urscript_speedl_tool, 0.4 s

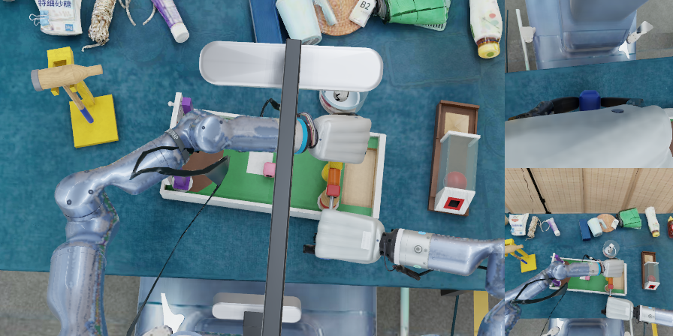R 133 1111 172, -21 97 -14, -97 -19 13, 25, tips -6 97 114, -23 116 144, -25 79 89, -39 79 74, -58 82 68. L 158 1111 375, 2 99 17, 99 0 -14, 20, tips 3 97 118, 24 115 143, 24 77 86, 39 75 74, 56 75 66. Camera 1244, 0 96 28, 100 0 0

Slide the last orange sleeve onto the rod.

speedl(in_tool([0.001, 0.000, 0.000, 0.00, 0.00, 0.00]), a=5) # right
rq_move(255) # right
set_thumb([0.000, 0.001, -0.002]) # right
set_index([0.000, 0.000, 0.000]) # right
set_middle([0.000, 0.000, 0.000]) # right
set_ring([0.000, 0.000, 0.000]) # right
set_little([0.000, 0.000, 0.000]) # right
speedl(in_tool([0.001, -0.002, 0.002, 0.00, 0.00, 0.00]), a=5) # left
rq_move(255) # left
set_thumb([0.000, 0.000, 0.000]) # left
set_index([0.000, 0.000, 0.000]) # left
set_middle([0.000, 0.000, 0.000]) # left
set_ring([0.000, 0.000, 0.000]) # left
set_little([0.000, 0.000, 0.000]) # left
